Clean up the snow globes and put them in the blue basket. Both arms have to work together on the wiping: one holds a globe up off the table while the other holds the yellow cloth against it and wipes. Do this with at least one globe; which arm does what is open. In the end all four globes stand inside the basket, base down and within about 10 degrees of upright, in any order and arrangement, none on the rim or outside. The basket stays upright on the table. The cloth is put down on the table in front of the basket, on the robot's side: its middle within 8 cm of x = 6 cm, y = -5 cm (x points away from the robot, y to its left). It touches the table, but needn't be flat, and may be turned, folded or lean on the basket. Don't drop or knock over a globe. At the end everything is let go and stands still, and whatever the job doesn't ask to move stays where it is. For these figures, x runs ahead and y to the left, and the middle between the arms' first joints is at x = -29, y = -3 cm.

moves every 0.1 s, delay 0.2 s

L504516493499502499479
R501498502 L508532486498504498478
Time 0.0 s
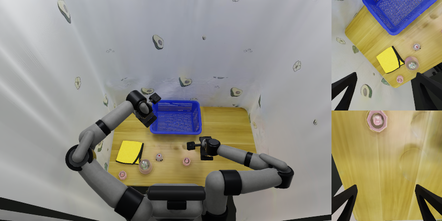C559 R559791353500600501501499600089e614705299 L476727376498596528572521434084e432673303

R501498502 L511551479496505498490
L511557477496506497500e498504495
R500499502 L513558476496507497500e500503497
L514553477497507497500
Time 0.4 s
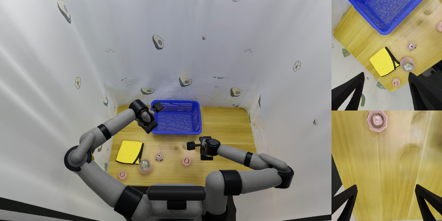C559 R559791353500600501501499600089e614705299 L480746368503597523568515429067e430676303

L516552481498507497500
L512562478496507498500
L510565480495507497500e504518518
L512563484496507496500e508518521
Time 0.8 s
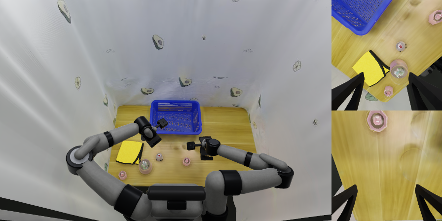C559 R559791353500600501501499600089e614705299 L485772358510598518561508421067e429682307

L507559492496507497500
L507557497497507497500
L502548494496505498500
L502535495497504498500
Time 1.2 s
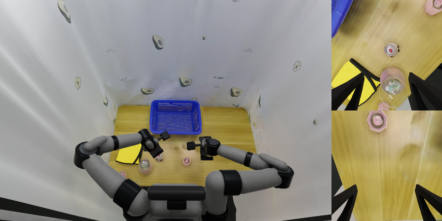C559 R559791353500600501501499600089e614705299 L488793355515598514554504416067e430690313

L502516501
L501505502
hold
hold
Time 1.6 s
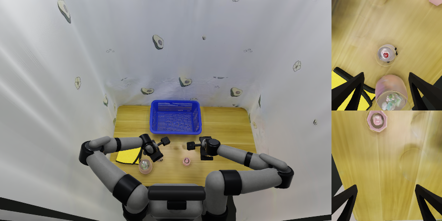C559 R559791353500600501501499600089e614705299 L488802354517598511552500414067e431697317

hold
L504514502
L507527503
L509535501
L508535501
L505526502
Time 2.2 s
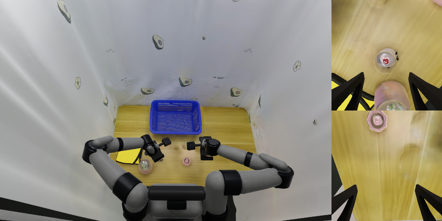C559 R559791353500600501501499600089e614705299 L491812355518598510551499414067e433703321

L504518501
L502509501
L500503502
L499500502
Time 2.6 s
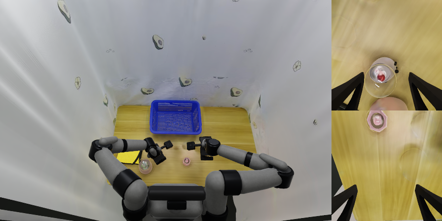C559 R559791353500600501501499600089e614705299 L493818355518598509551499414067e435709324

L499500502
hold
hold
hold
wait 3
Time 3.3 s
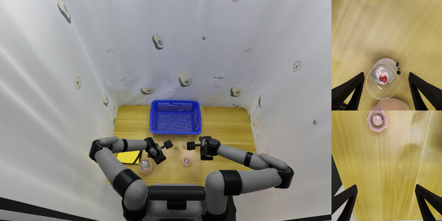C559 R559791353500600501501499600089e614705299 L492818355518598510551499414067e435709324

R500500500500500500479 L500500500500500501460
R500500500500500500479 L500500500500500500460
R500500500500500500490 L500500499499500500460
L499500499499500500460
L499500500500500500460
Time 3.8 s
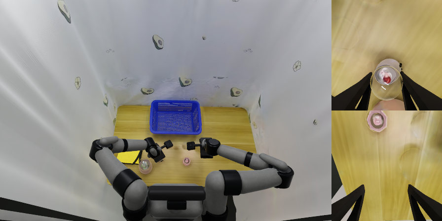C559 R559791353500600501501499600067e614705299 L492818356517598510551500414043e436709324

L499500500500500500460
L500480500500502500490
L500461501500503500490
R486507497500498504500 L501441511500508500490
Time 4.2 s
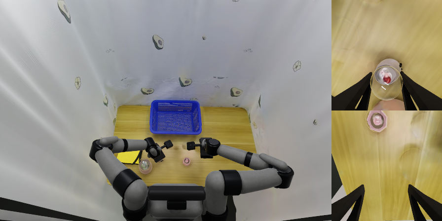C559 R559791353500600501501499600067e614705300 L492817355517598510550500414043e435705323

R472515494499497508500 L501434522501511500490
R457523489498495512500e493516516 L503438540502513500490
R451525487497493513500e491518518 L504449550502514500490
R462518492499494510500 L504463561502513501490
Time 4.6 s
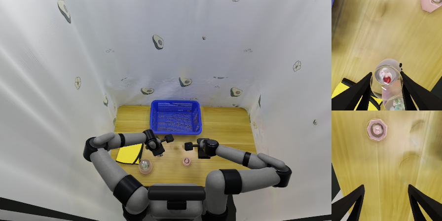C559 R549796351491600501499499600067e613709302 L494793362520598506537498407043e437693320

R471511498501496508500 L508473563501514500490
R486507497500498504500 L512485565500515499490
R494503499 L512493564500515500490
R498500500e497491503 L512518551500514500490
